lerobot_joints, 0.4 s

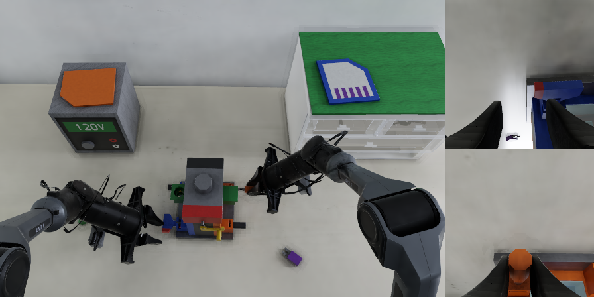R joints 15 123 -75 49 47 71, 373 -69 40, 1 57 -82, -100 3 1, 15. L joints -4 100 -41 -51 48 -52, 250 158 64, 0 -57 -82, 100 -2 1, 36. Camera 4 4 865, 51 0 -86, 1 -100 0
{"right_j1.pos": 15.1, "right_j2.pos": 122.9, "right_j3.pos": -75.0, "right_j4.pos": 49.3, "right_j5.pos": 47.4, "right_j6.pos": 71.1, "right_grip.pos": 16, "left_j1.pos": -4.4, "left_j2.pos": 99.7, "left_j3.pos": -41.2, "left_j4.pos": -50.8, "left_j5.pos": 47.9, "left_j6.pos": -52.1, "left_grip.pos": 36}

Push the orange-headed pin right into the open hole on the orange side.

{"right_j1.pos": 16.6, "right_j2.pos": 123.5, "right_j3.pos": -75.9, "right_j4.pos": 49.7, "right_j5.pos": 46.8, "right_j6.pos": 72.5, "right_grip.pos": 0, "left_j1.pos": -4.4, "left_j2.pos": 99.7, "left_j3.pos": -41.2, "left_j4.pos": -50.8, "left_j5.pos": 47.9, "left_j6.pos": -52.1, "left_grip.pos": 36}
